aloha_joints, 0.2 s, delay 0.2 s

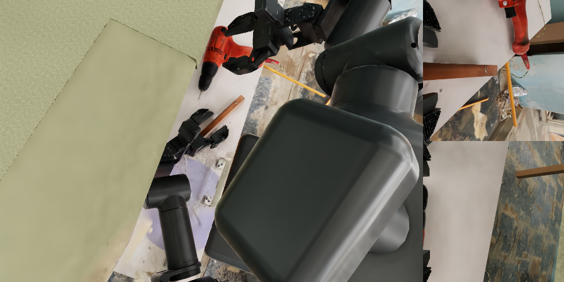R joints 57 -9 -48 -160 -28 46 30, 268 -348 192, 79 18 -59, 24 -97 3, 82. L joints -27 13 -63 -82 2 7 -61, 223 -201 22, -41 -78 -47, -89 46 1, 55. Camera 168 29 845, 6 -19 -98, -95 -32 0
[-0.476, 0.230, -1.108, -1.438, 0.028, 0.124, -1.057, 0.66, 0.992, -0.158, -0.842, -2.788, -0.493, 0.811, 0.520, 1.00]

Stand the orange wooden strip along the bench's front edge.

[-0.474, 0.235, -1.109, -1.445, 0.029, 0.130, -1.049, 0.18, 0.992, -0.158, -0.842, -2.788, -0.493, 0.811, 0.520, 0.92]
